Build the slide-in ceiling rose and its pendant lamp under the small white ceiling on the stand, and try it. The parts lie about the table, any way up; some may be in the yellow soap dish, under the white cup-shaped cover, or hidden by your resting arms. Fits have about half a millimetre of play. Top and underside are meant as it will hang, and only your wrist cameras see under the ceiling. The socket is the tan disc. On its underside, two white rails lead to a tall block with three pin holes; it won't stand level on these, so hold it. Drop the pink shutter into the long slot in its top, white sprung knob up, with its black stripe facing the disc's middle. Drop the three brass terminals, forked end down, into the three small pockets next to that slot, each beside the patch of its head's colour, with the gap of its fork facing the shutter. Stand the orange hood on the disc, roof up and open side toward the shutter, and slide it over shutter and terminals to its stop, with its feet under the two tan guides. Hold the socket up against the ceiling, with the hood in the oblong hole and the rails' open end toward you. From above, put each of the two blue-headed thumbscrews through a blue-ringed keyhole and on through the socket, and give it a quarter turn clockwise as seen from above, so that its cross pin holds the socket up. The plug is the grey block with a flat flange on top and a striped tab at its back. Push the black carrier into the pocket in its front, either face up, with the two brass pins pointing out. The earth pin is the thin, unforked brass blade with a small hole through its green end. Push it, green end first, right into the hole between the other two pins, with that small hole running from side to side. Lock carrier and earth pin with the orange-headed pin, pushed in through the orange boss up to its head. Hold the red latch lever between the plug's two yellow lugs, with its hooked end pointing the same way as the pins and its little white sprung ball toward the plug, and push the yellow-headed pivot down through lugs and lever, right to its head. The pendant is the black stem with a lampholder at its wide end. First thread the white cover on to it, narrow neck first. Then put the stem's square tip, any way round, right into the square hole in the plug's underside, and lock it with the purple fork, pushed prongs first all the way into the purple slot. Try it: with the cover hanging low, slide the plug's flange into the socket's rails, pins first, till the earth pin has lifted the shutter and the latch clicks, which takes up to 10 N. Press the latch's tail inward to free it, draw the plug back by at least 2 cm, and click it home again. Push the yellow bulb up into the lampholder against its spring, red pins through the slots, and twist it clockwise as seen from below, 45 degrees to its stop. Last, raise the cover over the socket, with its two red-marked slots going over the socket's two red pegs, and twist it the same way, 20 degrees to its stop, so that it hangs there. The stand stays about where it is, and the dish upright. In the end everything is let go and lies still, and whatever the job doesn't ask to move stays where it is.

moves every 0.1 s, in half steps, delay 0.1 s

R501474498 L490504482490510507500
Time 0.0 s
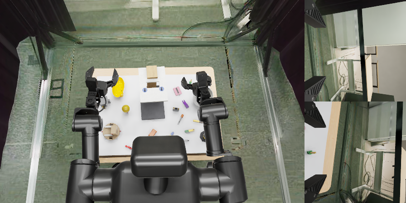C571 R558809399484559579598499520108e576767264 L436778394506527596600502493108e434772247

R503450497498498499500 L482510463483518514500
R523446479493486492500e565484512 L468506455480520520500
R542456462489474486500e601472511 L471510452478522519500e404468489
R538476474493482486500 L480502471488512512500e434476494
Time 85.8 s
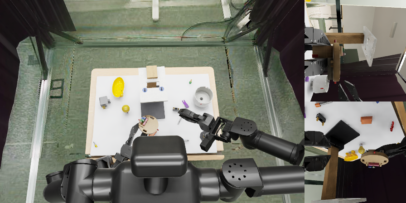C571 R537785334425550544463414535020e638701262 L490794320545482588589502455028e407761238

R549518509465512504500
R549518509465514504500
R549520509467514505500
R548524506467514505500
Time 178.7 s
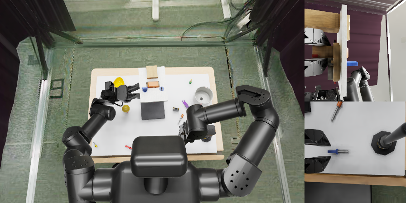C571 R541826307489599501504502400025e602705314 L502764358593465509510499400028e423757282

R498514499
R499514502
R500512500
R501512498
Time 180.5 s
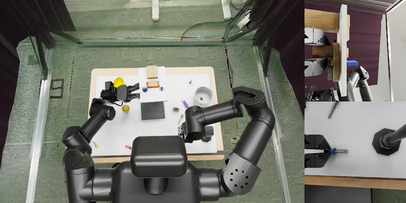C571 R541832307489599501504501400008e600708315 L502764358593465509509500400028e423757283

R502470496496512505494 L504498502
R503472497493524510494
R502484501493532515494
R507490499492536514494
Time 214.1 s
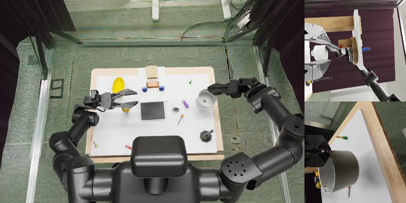C571 R579801373430567526466501406006e628712286 L482779349598484509511510401041e411755276

R516464435504508506496 L486532474509498519500
R508476458503504503496 L490518482506498511500
R507472459501506503496 L492518483506500511500
R507460455501512503496 L491524481509498515500
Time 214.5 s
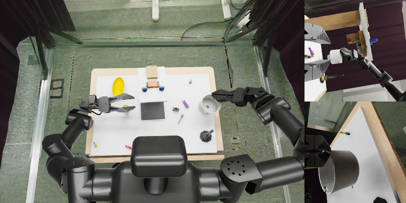C571 R582795362429564531462502408005e635705273 L479785345599495510511517402041e405753273

R514452445500514500496 L486526478508498517500
R508468464500508500496 L492516483504500511500
R503460469500512500496 L498504495
R504450462499518497496
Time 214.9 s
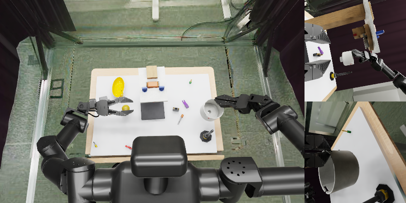C571 R584789353432564536454501411005e639697261 L477789342599504512510522403041e401751270

R507440451498520495496
R500458471499512497496
R499460469499512497496
R504456458497518497496
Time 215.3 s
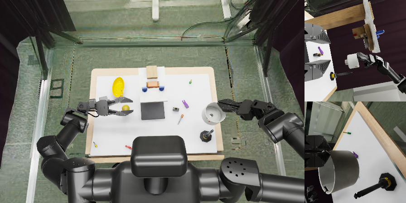C571 R585780345439567542444501417005e639689248 L477789342599504512510522403041e401751270

R507448446498522495496
R501464468500514496496e488456455
R500470467499510497496e485458460
R505472460496512498496
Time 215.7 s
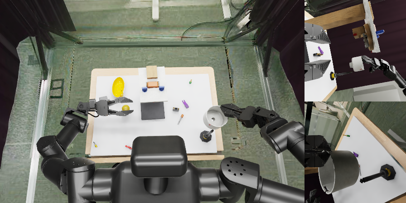C571 R586773337446569548434501425006e637681236 L477789342599504511510522403041e401751270

R506474457496514498496
R503476469499512497496
R503480475499510497496
R502484486
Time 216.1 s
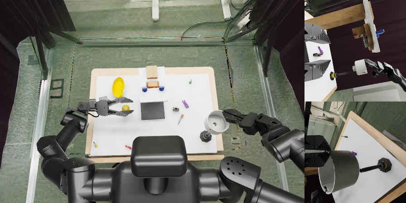C571 R587768329452571551428500431006e634675228 L477789342599504511510522403041e401751270

R501496487500504500496
R500502489500504500496
R501506487500504500496
R500506489500504500496
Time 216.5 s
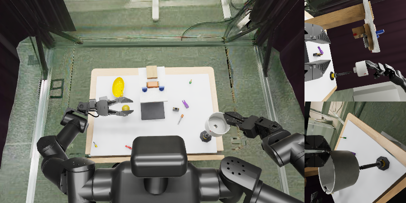C571 R588768326454572552425501433006e632673224 L477789342599504511510522403041e401751270

R501506487500506500496
R499506487
R500504491
hold
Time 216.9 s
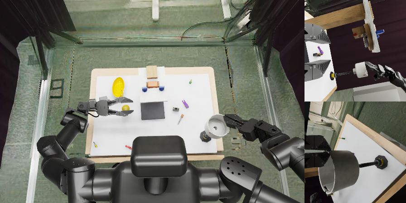C571 R588769324456572554423501436006e631672222 L477789342599504511510522403041e401751270

hold
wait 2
R500504500
R500510500500502500496
R500514500
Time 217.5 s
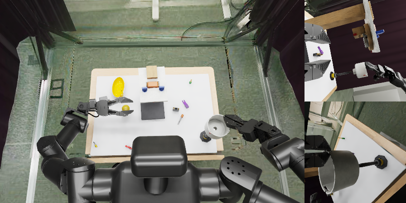C571 R588770324456572554423501436006e631672222 L477789342599504511510522403041e401751270

R497514501
R497514501
R497514501
R500512500
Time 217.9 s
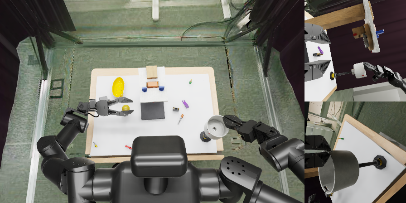C571 R588772324456572554423501436006e632673223 L477789342599504511510522403041e401751271

R500512500
R500514500
R499510502
R499512502
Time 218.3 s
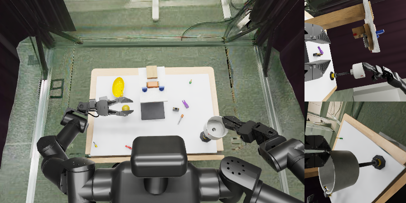C571 R588774324456572554423501436006e632674224 L477789342599504511510522403041e401751271

R499514502
R500512500
R500512500
R499514502
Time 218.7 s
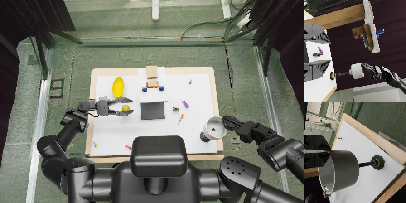C571 R588777324456572554423501436006e633675225 L477789342599504511510522403041e401751271

R500512500
R500510500
R499514502
R499512502
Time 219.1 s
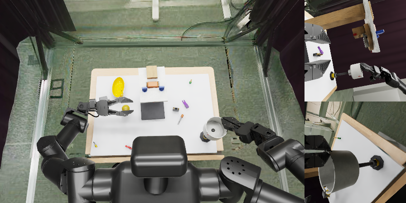C571 R588779324456572554423501436006e634676226 L477789342599504511510522403041e401751271

R498506499
hold
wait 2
R499528502
R499554502
